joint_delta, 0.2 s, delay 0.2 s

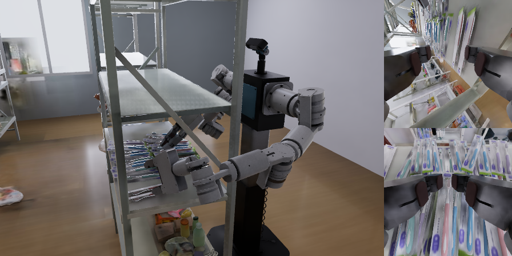R joints 131 -110 22 110 -16 -124 -121, 534 -110 67, 74 0 -68, -2 -100 -2, 34. L joints 10 59 -18 -22 48 -88 0, 683 272 107, 16 -83 -53, -11 52 -85, 101. Camera 892 1350 733, -32 -88 -34, -94 34 0

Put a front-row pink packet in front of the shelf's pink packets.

R505510492505513500514499 L500498500499501503498501
